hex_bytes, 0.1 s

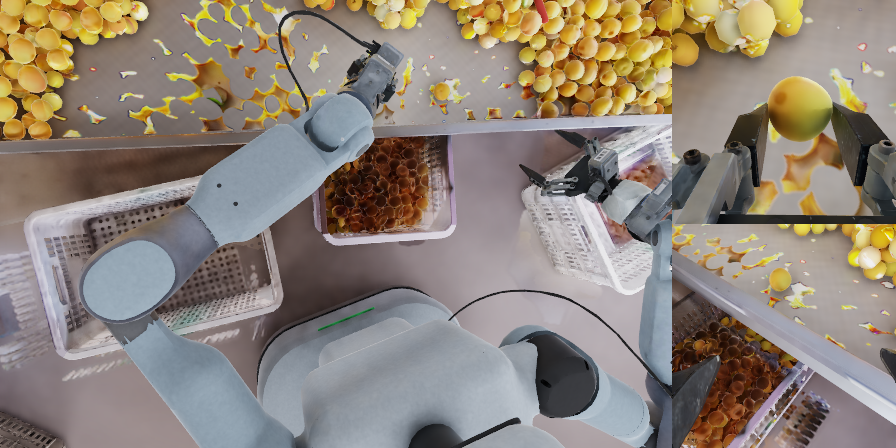R 521 787 143, -54 59 60, 73 -3 68, 101. L 219 838 313, 40 69 60, 83 0 -56, 39. Camera 1318, 15 99 -1, 99 -15 0

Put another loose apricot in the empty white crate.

8008008008008008000007C27EC73F7FB81E80CAB5
